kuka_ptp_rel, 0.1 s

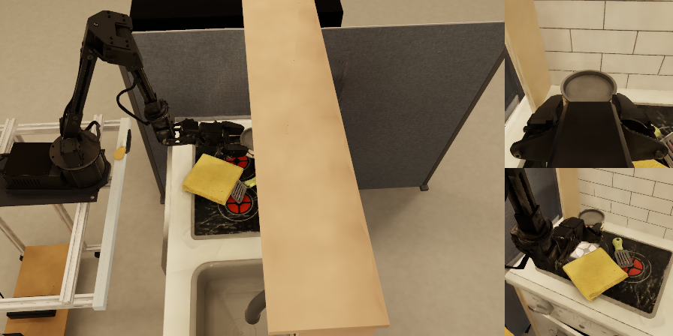R joints 14 24 56 5 -67 0, 330 69 75, 95 14 -27, 15 -99 -1, 53. Camera 357 -598 871, 0 60 -80, 100 0 0

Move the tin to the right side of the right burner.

PTP_REL {A1 -0.02, A2 0.26, A3 -0.12, A4 -0.05, A5 -0.11, A6 0.03}
GRIP(50.0)
